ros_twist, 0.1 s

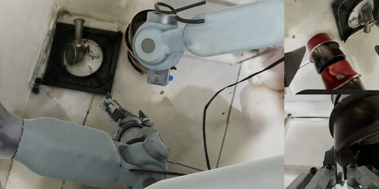R 495 -97 235, 43 -22 -88, 36 93 -5, 8. L 352 51 171, 64 3 -77, 52 72 47, 100. Camera 105 53 1209, 24 -5 -97, -20 -98 0

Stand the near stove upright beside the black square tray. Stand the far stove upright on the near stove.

right_twist: {linear: {x: 0.000, y: -0.006, z: -0.023}, angular: {x: 0.00, y: 0.00, z: 0.00}}
right_gripper: {position: 0.000}
left_twist: {linear: {x: 0.000, y: 0.000, z: 0.000}, angular: {x: 0.00, y: 0.00, z: 0.00}}
left_gripper: {position: 0.100}
